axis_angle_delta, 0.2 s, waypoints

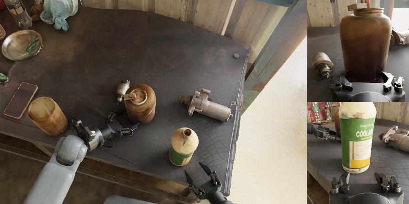R 370 -137 23, 72 58 -39, 63 -78 0, 64. L 532 127 27, 75 -56 -36, -60 -80 0, 79. Camera 118 -34 1008, 45 8 -89, 19 -98 0

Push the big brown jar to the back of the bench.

right position: 0.4 -0.1 -0.1; rotation: 0.04 -0.24 0.97 2.1; gripper: 6.4
left position: 1.6 -1.3 0.1; rotation: 0.01 -0.03 1.00 2.0; gripper: 7.7
